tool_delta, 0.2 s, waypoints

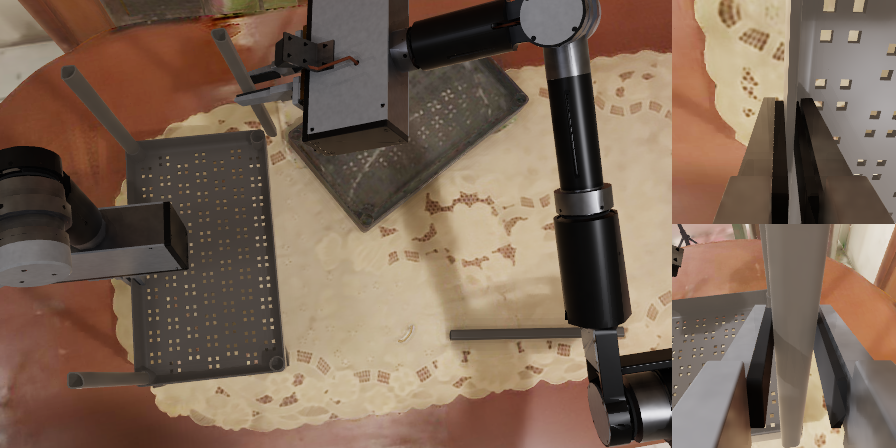R -76 622 270, -86 52 1, 3 3 100, 14. L -219 769 102, 1 99 -13, 99 1 11, 3. Camera 872, 1 98 21, 100 -1 0

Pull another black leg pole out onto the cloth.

R505503486500481499486 L500500500500500500497
